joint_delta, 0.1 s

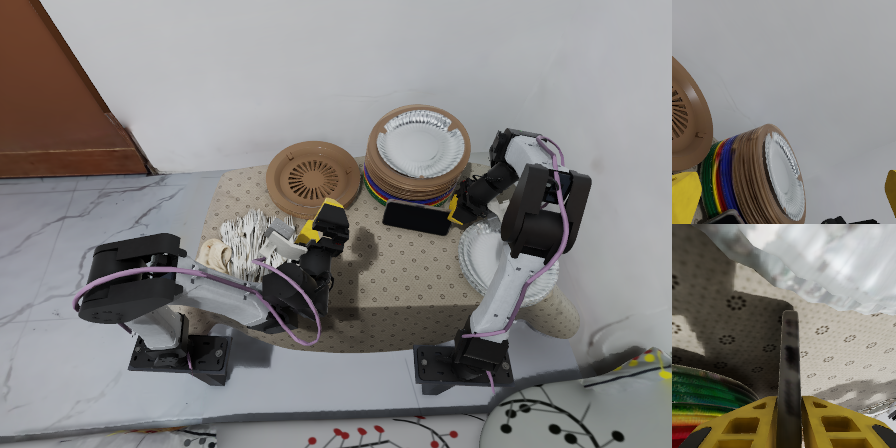R joints -12 118 91 -77 -25 86, 345 -311 397, -12 47 -88, -97 14 21, 12. L joints -81 95 40 76 -79 -46, 214 11 574, 100 -2 6, -7 -40 92, 94. Camera -172 -28 1167, 53 1 -85, 4 -100 1

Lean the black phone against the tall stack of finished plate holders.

R499501501499502499505 L500500500500500500501
